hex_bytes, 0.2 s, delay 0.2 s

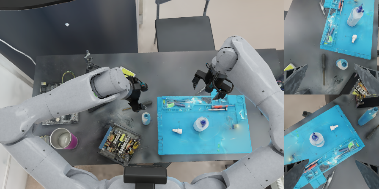R 250 931 305, -17 95 -25, -84 -1 54, 82. L -10 942 289, 42 90 9, 22 0 -98, 83. Camera 1197, -1 95 31, 100 1 0

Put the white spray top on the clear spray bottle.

87E8048DF8D26A764606177380F8BB79E8CB8A4000
